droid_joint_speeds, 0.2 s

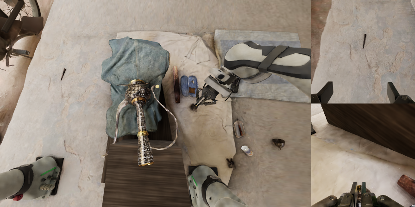R joints -36 37 31 -111 8 100 -147, 424 -425 82, -60 49 -63, 65 76 -3, 10. L joints 4 -63 5 -162 1 126 7, 353 525 390, 47 0 -88, 1 -100 1, 88. Camera 298 -197 685, 20 3 -98, 5 -100 -2

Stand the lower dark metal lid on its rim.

[-0.16, 0.11, 0.17, 0.04, -0.13, -0.01, 0.06, 1.00, 0.00, 0.00, 0.00, 0.00, 0.00, 0.00, 0.00, 0.00]
